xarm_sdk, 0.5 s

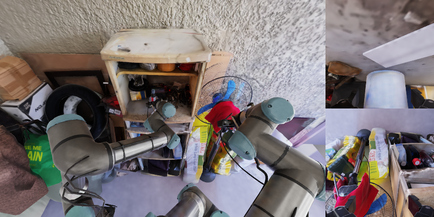R 376 -373 170, 48 -2 -88, 1 100 -2, 87. L 695 37 33, 79 36 -50, -42 91 0, 87. Camera -41 -55 705, 70 3 -71, 4 -100 0
right.set_servo_cartesian([375.8, -372.7, 170.3, -179.0, 28.9, -179.8])
right.set_gripper_position(846)
left.set_servo_cartesian([694.6, 37.3, 33.1, -179.9, 59.8, -155.3])
left.set_gripper_position(845)

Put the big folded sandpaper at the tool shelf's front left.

left.set_servo_cartesian([580.8, 66.4, 95.0, -181.4, 55.6, -161.1])
left.set_gripper_position(850)
